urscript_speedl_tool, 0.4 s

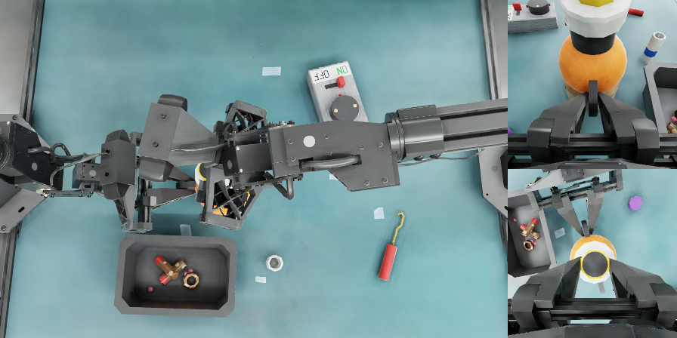R -45 598 122, -39 92 10, 22 -1 98, 31. L -95 714 119, 89 45 1, 3 -4 -100, 10. Camera 781, 2 98 20, 100 -2 0

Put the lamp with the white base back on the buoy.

speedl(in_tool([-0.004, -0.002, 0.005, 0.00, 0.00, 0.00]), a=5) # right
rq_move(255) # right
speedl(in_tool([0.000, 0.000, 0.000, 0.00, 0.00, 0.00]), a=5) # left
rq_move(255) # left
